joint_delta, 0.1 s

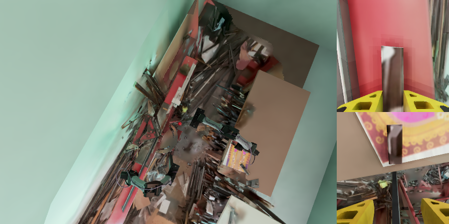R joints 171 138 120 -73 0 0, -460 -238 126, 1 0 -100, 15 99 0, 44. L joints 18 113 71 -40 -18 -66, 339 477 100, 2 33 -94, 100 -8 -1, 19. Camera 237 -117 1578, 4 -8 -100, -90 -43 0

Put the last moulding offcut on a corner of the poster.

R500500500500500500501 L500491510482500500481
